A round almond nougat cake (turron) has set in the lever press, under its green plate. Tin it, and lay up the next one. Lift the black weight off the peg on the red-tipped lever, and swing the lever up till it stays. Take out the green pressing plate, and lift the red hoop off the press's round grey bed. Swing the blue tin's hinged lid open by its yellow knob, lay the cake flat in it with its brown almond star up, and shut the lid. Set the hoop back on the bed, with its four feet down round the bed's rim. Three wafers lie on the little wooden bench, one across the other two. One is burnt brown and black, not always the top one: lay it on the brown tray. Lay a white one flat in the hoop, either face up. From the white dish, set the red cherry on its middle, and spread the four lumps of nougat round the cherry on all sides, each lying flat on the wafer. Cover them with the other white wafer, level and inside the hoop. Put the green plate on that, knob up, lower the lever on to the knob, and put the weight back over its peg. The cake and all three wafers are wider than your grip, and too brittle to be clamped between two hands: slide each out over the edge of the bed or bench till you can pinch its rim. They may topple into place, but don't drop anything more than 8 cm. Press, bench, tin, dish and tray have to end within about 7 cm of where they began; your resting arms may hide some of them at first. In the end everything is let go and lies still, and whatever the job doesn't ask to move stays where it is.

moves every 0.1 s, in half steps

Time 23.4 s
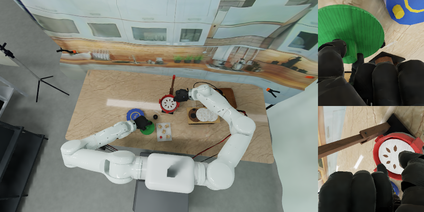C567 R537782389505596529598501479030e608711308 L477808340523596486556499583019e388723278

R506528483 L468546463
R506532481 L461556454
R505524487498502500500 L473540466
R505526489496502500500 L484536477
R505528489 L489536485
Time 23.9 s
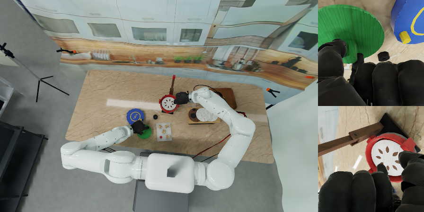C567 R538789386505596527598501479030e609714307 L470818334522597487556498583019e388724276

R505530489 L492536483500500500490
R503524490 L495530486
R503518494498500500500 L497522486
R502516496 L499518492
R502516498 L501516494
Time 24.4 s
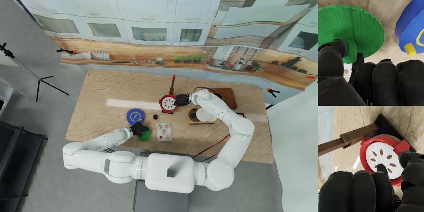C567 R539793385505597526598501478030e608716306 L469824332522597488555498583019e389726276

R498518496 L501516494
R500518496498498500500 L499516492
R500518496 L499516494
R500514498 L501512494
R498508498 L501508494
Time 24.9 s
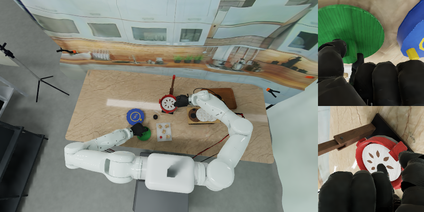C567 R539796384504597525598501479030e608717307 L469826332522597488555498583019e390728277

R498504498 L501504494
L499504494
L499504494
L499502494
L501502494
L502502496
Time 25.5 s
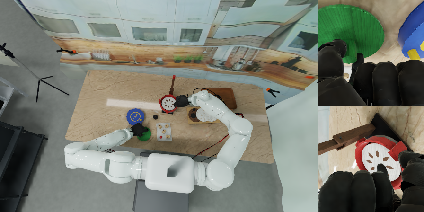C567 R539797384504597525598501479030e607717307 L469827332522597487555498583019e390728277

hold
hold
L500500498500500500524
L500500498500500500524
L500500498500500500515
hold
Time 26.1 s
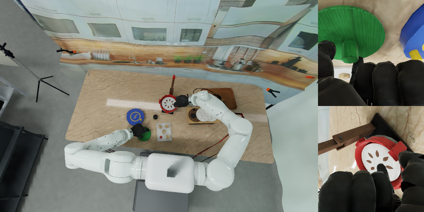C567 R539797384504597525598501479030e607717307 L469827331523597487556498583037e390728277

hold
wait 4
L500476502
L500452502
L497438514500490504500
L494436523503478510500
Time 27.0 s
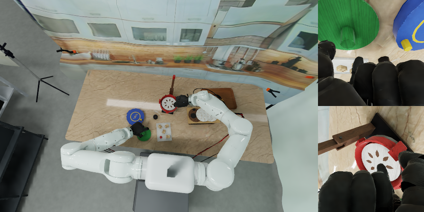C567 R539797384504597525598501479030e607717307 L469818333521597488551499586038e388723275

L494450539503472512496
L493468549503470514500
L492482559505468514500
L498490560503468512500
L498500560503468512500
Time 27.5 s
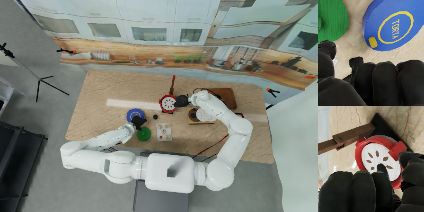C567 R539797384504597525598501479030e607717307 L465813346510599496523502597037e388724277

L499502556503470510500
L501504536503482506500
L503506530503486506495
L497512528501484506495
L501510526500486504500
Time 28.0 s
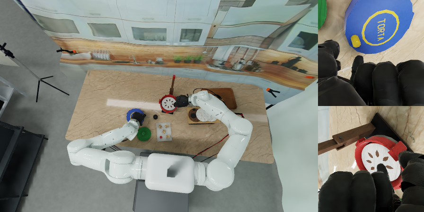C567 R539797384504597525598501479030e607717307 L464815355504600499505501600031e392732281

L500508522500488504500
L502506516500492504500
L503508510500494502500
L501512508500494502500
L499514508500494502500
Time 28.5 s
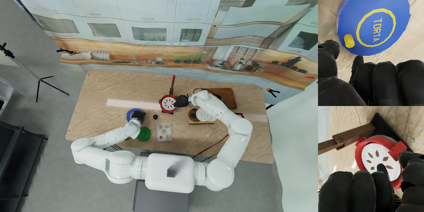C567 R539797384504597525598501479030e607717307 L464817358501600500498500600031e395735283

L501514508500494502500
L501512506500494502500
L502508502
hold
hold
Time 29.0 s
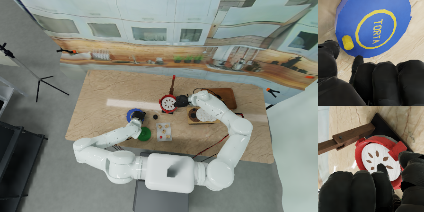C567 R539797384504597525598501479030e607717307 L464819359500600500495500600031e396738284

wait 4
L498516502
L498532502
L500534498
L501528494
L502514496500502500477
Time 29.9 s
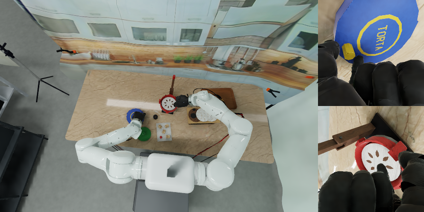C567 R539797384504597525598501479030e607717307 L463824360500600500495500600023e398740285

L502506496500502500477
L500502498500500500495
hold
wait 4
L500490500495500492500
L498480500489500485500
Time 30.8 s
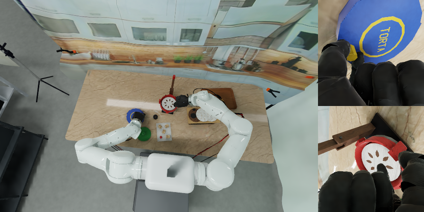C567 R539797384504597525598501479030e607717307 L464824359504600497495503600013e397739284

L494466505486500477500
L491456509483500473500
L485452511483500473500
L483452516483500471500
L478452520485500471500
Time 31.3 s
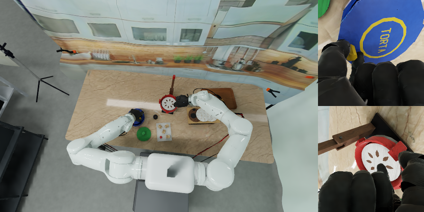C567 R539797384504597525598501479030e607717307 L462815359529593479499522598013e392731281

L474452523485498473500
L472454525483498473500
L470456527483498473500
L467460529485498473500
L467462529485498471500
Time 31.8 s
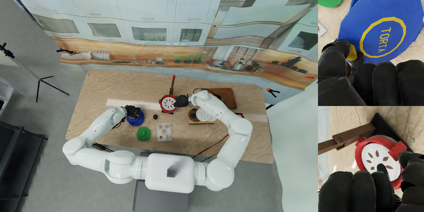C567 R539797384505597525598501479030e607717307 L457805363553577464507538592013e390727281

L465464532483498471500
L463466532483498473500
L463470534483498473500
L463472534483498471500
L465476534483498471500
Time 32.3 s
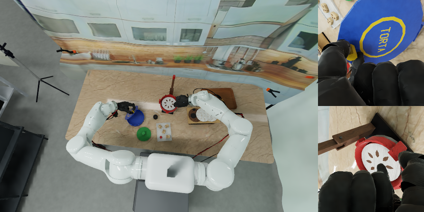C567 R539797384504597525598501479030e607717307 L449798368570552452520551584013e393730286

L469480531486498475500
L476486526490498483500
L482488522493498487500
L484490518493498487500
L486490517495498488500
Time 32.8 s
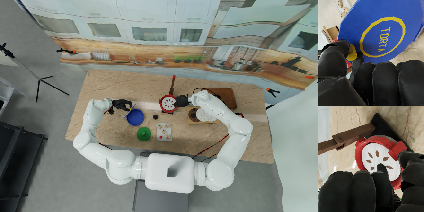C567 R539797384504597525598501479030e607717307 L444795372577536448527556579013e399735292

L487492515495498490500
L489492513495500492500
L489492513495500492500
L489492515495500490500
L491494513497498492500
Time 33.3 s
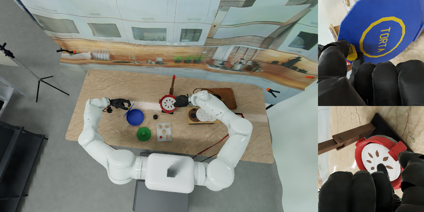C567 R539797384504597525598501479030e607717307 L441795373579527446531558575013e403738297

L497494510
L499496506e508508503
L500496504e506508503
L500496504
L500496504
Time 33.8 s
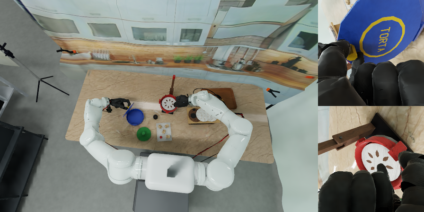C567 R539797384504597525598501479030e607717307 L440795374580526447531558576013e404739298

L502496504
L502496502
L502496502
hold
hold
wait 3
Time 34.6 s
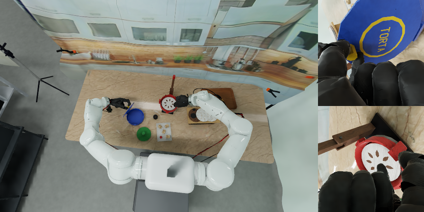C567 R539797384505597525598501479030e607717307 L441794375580526447532557576013e404739298

R498516500 L498500500500500500518
R496530498500502498500 L498500500500500500518
R498540496 L500500500500500500509
R500540498
R502530498 L488486505
